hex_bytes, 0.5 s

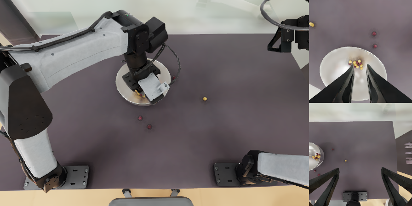R 349 306 318, -1 88 47, 100 0 2, 98. L -23 491 297, 15 99 -6, -79 8 -60, 29. Camera 617, 1 89 45, 100 -1 0

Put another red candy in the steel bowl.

800800800800800800000A9692A87175077899DB0A
